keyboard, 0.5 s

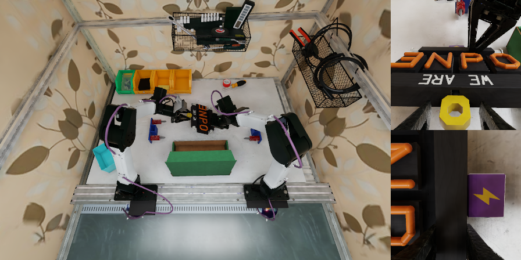R 67 776 468, -44 84 33, 89 46 2, 24. L -63 733 498, 89 46 2, 3 0 -100, 43. Camera 840, -3 87 49, 100 4 0

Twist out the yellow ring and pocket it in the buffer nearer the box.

R> x24 L> x22
